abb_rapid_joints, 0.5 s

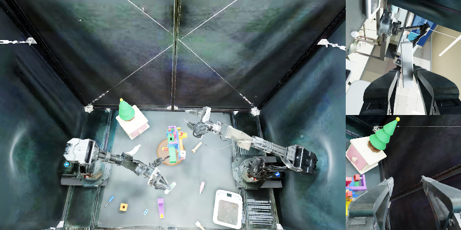R joints -23 -22 24 -24 15 -21, 195 -60 393, 47 84 -27, 70 -17 69, 41. L joints -1 8 49 34 -58 -127, -120 19 193, -50 -87 -7, 25 -22 94, 15. Camera -217 19 1256, 44 -1 -90, 1 -100 2
T_ROB_R: MoveAbsJ [-23.1,-22.2,23.5,-23.6,15.0,-20.9], vmax, fine, tool0;
T_ROB_R: g_MoveTo 41.5;
T_ROB_L: MoveAbsJ [-1.2,8.0,48.8,34.1,-57.8,-126.7], vmax, fine, tool0;
T_ROB_L: g_MoveTo 15.0;

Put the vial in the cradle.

T_ROB_R: MoveAbsJ [-35.9,-22.1,42.7,-51.9,-20.9,-1.8], vmax, fine, tool0;
T_ROB_R: g_MoveTo 41.6;
T_ROB_L: g_MoveTo 0.0;
